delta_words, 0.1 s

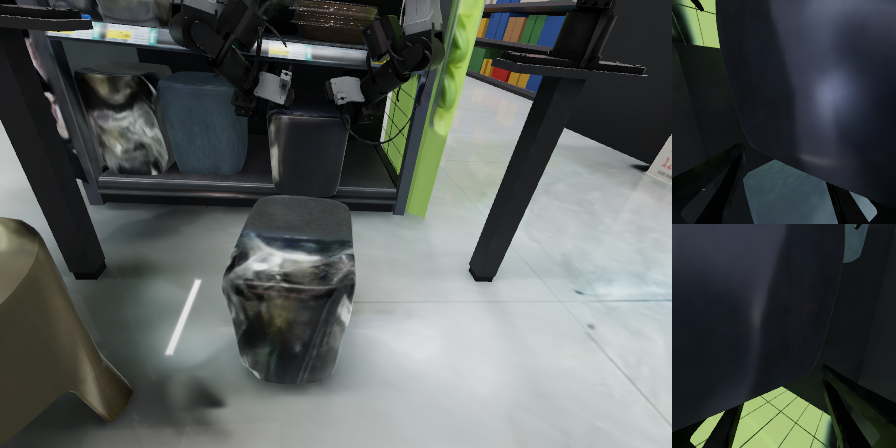R 42 187 843, -50 58 64, -33 -81 48, 77. L -145 189 820, 35 59 73, -21 81 -55, 80. Camera 385, 5 53 84, 100 -9 0

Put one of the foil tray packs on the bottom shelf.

R right 25 near 1 tipnear 1 tipright 2 close 1 L left 20 near 4 tipnear 1 cw 1 tipleft 1 close 1
